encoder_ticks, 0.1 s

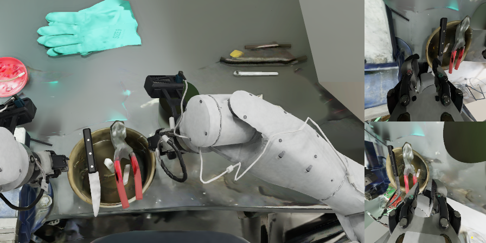R joints 0 -57 18 -101 7 56 75, 424 -23 115, 17 38 -91, 22 -92 -34, 30. L joints 131 32 -143 -123 -65 52 -30, 379 180 119, 26 -21 -94, 17 -95 26, 31. Camera 151 1 871, 40 -9 -91, -4 -100 8
2053,1401,2248,894,2127,2679,2903,30,3534,2409,422,652,1303,2645,1704,31

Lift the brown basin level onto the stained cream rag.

2075,1404,2219,896,2159,2679,2875,30,3494,2438,477,653,1259,2613,1735,30
